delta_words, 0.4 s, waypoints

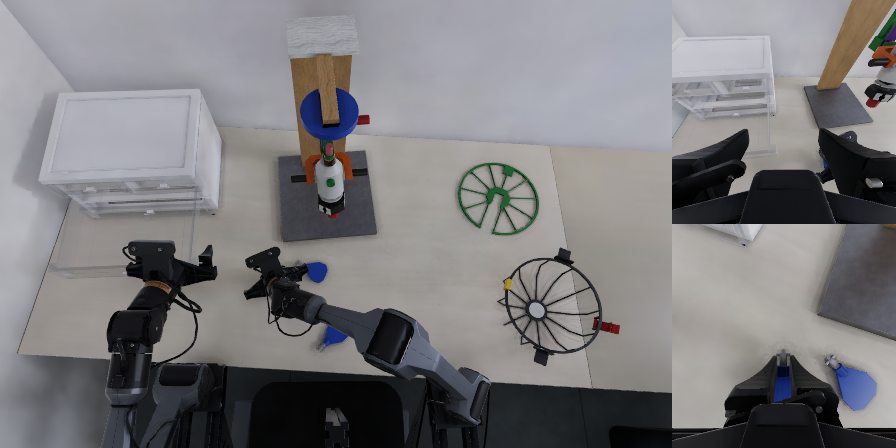R -142 1050 280, -23 86 46, 90 1 43, 15. L -290 806 264, 4 63 78, 100 -1 -4, 90. Camera 1088, 2 93 37, 100 -2 0

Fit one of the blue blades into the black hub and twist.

R right 17 up 120 away 50 cw 15 tipleft 21 close 15 L right 0 tipaway 0
